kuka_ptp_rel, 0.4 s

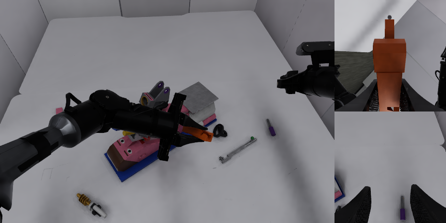R joints -7 84 -64 -1 22 -1, 433 -331 270, 77 -3 -63, -3 -100 1, 42. L joints -32 100 -74 -73 53 -31, 294 -59 256, -1 -90 -44, 67 -33 67, 20. Camera 7 37 688, 63 -5 -77, -8 -100 0

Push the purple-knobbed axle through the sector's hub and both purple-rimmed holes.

R: PTP_REL {A1 -1.47, A2 4.07, A3 4.52, A4 -2.07, A5 -6.17, A6 0.75}
R: GRIP(43.2)
L: GRIP(0.0)
